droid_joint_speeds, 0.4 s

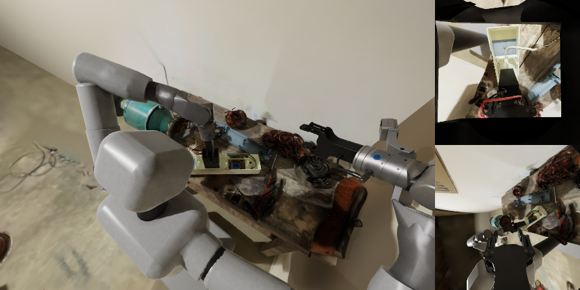R joints -50 102 86 -89 -135 51 -76, 393 -228 398, 33 82 -47, -2 -49 -87, 58. L joints -148 25 126 -112 19 -65 -23, 305 52 145, 6 -7 -100, 80 60 1, 47. Camera -1 -209 791, 46 35 -82, 60 -80 0

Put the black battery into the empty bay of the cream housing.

[0.00, 0.00, 0.00, 0.00, 0.00, 0.00, 0.00, 0.20, 0.05, -0.07, 0.01, 0.05, -0.01, -0.01, 0.00, 0.98]
